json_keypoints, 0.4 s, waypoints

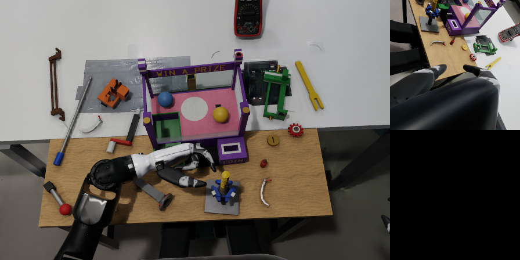R 269 -338 211, 54 62 -57, 84 -35 42, 27, tips -6 87 169, -6 138 177, -16 97 119, -34 98 119, -51 98 109. L 364 -22 130, -60 -80 -1, 80 -60 4, 28, tips -14 93 170, -15 147 177, 1 103 122, 22 107 121, 38 110 118. Camera 149 -7 872, 40 1 -92, -3 -100 -3
{"right": {"points": [204.5, -411.9, 280.0, 249.8, -329.7, 201.6, 289.2, -346.3, 221.1], "thumb": [-5.6, 87.2, 168.6], "index": [-5.8, 138.4, 176.9], "middle": [-16.3, 96.5, 119.3], "ring": [-33.9, 97.6, 119.0], "little": [-50.8, 97.8, 108.7]}, "left": {"points": [435.8, 73.5, 132.0, 382.9, -36.9, 131.4, 344.2, -7.7, 129.5], "thumb": [-13.7, 93.2, 169.7], "index": [-14.8, 146.7, 176.8], "middle": [1.1, 103.1, 121.5], "ring": [21.8, 106.8, 120.8], "little": [37.6, 109.9, 117.7]}}

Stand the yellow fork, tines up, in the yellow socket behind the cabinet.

{"right": {"points": [246.7, -435.1, 238.5, 272.5, -325.4, 187.5, 325.6, -346.5, 203.6], "thumb": [-5.5, 85.2, 169.1], "index": [-5.8, 140.8, 177.3]}, "left": {"points": [410.5, 126.4, 144.1, 380.4, 7.2, 140.8, 332.6, 31.4, 138.8], "thumb": [-13.6, 93.9, 169.5]}}
